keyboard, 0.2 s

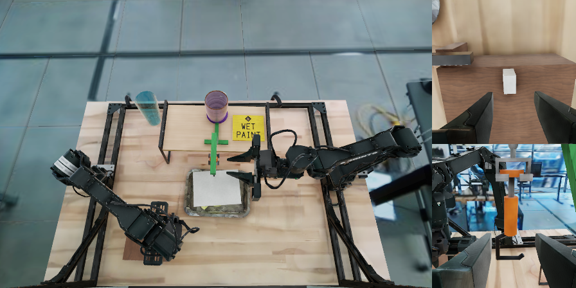R 35 709 258, -100 1 5, 5 -1 100, 36. L -196 918 92, 1 100 1, -3 1 -100, 34. Camera 1038, -1 91 42, 100 1 0

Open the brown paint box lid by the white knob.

L> f6 s1
